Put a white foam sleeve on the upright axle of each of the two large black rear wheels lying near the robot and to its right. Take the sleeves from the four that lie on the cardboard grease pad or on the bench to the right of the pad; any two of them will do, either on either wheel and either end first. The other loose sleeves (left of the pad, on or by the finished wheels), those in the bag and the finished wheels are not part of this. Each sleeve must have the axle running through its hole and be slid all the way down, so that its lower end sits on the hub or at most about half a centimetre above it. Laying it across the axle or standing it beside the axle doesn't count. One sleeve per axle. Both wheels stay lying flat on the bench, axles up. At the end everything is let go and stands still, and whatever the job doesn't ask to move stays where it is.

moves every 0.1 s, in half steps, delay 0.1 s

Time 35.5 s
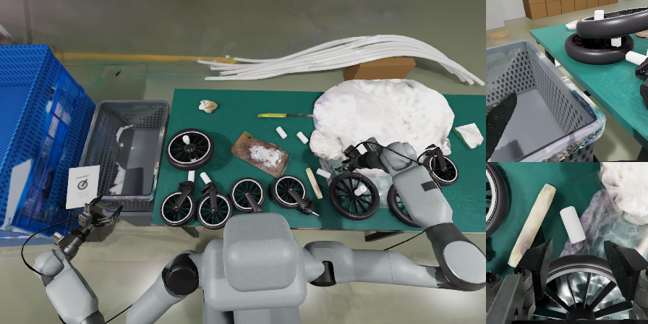C565 R608759367478594525573499568049e639669259 L366759330544528585589501454100e396739201

R478564524476486474500e437432634
R483564518478484476500e431440625
R491558513480484478500
R495544508487490485500
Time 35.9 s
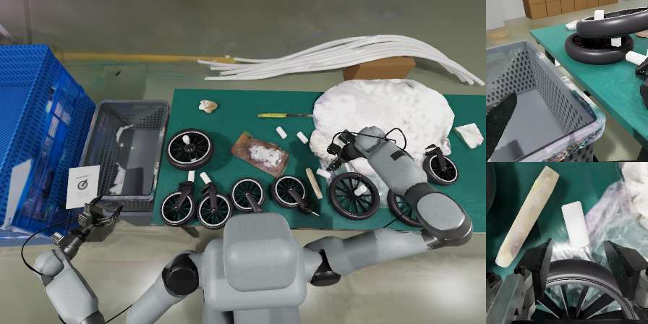C565 R604772371493599508565499576049e627656284 L366759330544528585589501454100e396739201

R497534508491488487500e442472567
R501528506491488485500e429464564
R506524501491488485500
R504522502493492489500
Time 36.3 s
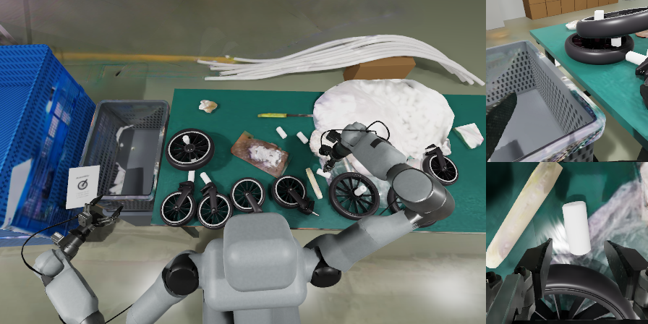C565 R602779372502600499558499581049e616651297 L366759330544528585589501454100e396739201

R502510504497494494500e453480532
R501506506497492494500e443474531
R512508501497490490500
R506512499497488492500
